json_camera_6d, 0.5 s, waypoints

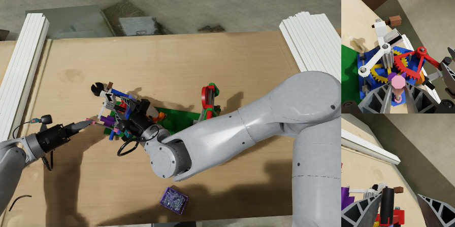R -157 -28 634, -65 -59 48, 48 -81 -33, 43. L -268 32 694, 81 -41 42, 43 -8 -90, 14. Camera 757, 0 -46 -89
{"right": {"position": [-0.157, -0.028, 0.634], "rotation": [-0.583, -0.013, -0.813, 0.482, -0.811, -0.332], "gripper": 0.043}, "left": {"position": [-0.268, 0.032, 0.694], "rotation": [-0.399, -0.910, -0.113, 0.431, -0.077, -0.899], "gripper": 0.014}}

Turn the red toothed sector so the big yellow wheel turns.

{"right": {"position": [-0.157, -0.028, 0.635], "rotation": [-0.583, -0.014, -0.812, 0.481, -0.811, -0.332], "gripper": 0.041}, "left": {"position": [-0.261, 0.037, 0.697], "rotation": [-0.399, -0.910, -0.109, 0.429, -0.080, -0.900], "gripper": 0.000}}
